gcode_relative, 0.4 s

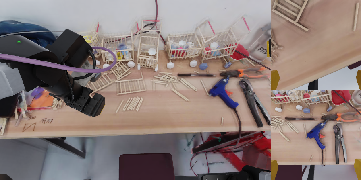R 276 -358 296, 46 0 -89, 0 -100 0, 93. L 253 147 106, 13 -8 -99, -46 -89 1, 92. Camera 53 5 544, 47 -4 -88, -4 -100 2

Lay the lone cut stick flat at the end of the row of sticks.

T2 G91 G1 X-0.5 Y0.3 Z0.8 A-0.2 B0.1 C0.0 S92.8
